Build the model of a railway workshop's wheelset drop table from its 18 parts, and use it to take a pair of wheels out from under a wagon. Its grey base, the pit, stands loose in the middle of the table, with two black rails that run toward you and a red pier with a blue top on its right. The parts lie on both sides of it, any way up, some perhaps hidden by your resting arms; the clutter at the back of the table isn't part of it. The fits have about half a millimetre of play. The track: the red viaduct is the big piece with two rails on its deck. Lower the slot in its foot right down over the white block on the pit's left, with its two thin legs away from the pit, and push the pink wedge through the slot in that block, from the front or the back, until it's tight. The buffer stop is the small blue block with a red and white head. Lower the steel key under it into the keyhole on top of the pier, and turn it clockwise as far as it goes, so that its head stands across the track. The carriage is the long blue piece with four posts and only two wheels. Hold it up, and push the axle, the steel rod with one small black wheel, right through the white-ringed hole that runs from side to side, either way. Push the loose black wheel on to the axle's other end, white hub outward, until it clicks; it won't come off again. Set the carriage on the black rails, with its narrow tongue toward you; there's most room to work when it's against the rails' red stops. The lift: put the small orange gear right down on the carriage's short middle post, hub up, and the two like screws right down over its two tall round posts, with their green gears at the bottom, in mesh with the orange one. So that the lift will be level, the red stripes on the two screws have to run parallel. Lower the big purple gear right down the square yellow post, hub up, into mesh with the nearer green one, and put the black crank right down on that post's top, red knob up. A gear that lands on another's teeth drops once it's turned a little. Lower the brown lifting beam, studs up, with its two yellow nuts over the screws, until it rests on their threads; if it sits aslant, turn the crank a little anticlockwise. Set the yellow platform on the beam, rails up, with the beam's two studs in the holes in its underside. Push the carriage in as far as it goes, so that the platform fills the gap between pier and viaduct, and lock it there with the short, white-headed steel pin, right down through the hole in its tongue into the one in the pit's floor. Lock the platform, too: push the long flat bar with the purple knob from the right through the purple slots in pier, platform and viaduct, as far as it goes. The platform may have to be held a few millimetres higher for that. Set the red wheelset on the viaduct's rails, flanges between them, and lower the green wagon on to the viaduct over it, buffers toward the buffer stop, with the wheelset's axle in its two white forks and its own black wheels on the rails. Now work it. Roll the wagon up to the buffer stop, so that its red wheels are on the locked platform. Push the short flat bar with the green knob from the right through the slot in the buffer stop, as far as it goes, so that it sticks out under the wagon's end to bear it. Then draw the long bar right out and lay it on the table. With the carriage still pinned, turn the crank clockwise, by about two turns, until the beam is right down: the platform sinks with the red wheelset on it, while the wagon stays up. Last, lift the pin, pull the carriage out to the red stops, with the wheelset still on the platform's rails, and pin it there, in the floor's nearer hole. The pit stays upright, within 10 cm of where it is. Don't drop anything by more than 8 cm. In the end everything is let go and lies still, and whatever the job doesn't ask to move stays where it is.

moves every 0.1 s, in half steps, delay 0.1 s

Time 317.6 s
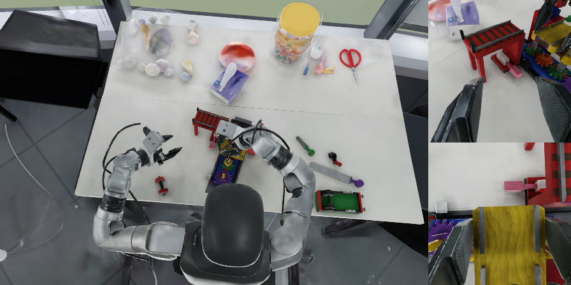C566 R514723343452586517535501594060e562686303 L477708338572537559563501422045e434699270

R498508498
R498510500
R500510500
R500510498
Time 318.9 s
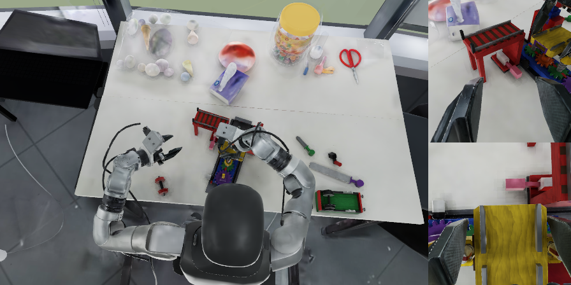C566 R514725343452586517534500594071e563687303 L477708338572537559563501422045e434699270

R527448491
R517456492
R503478492
R497492494
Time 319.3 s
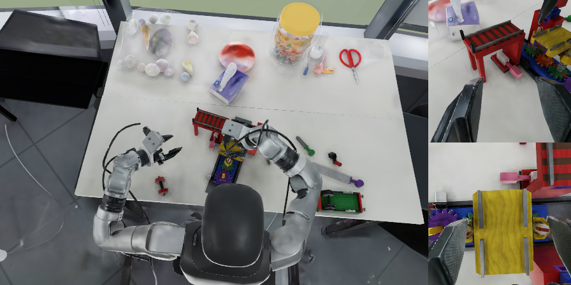C566 R518719342453586519535499594072e566684302 L477708338572537559563501422045e434699270

R498494498
R498494500
R500496500
R500496500
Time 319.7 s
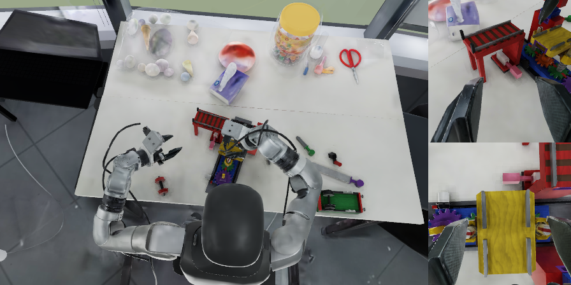C566 R518719342452586518534499594072e566684302 L477708338572537559563501422045e434699270

hold
hold
hold
hold
R516480499502504500484
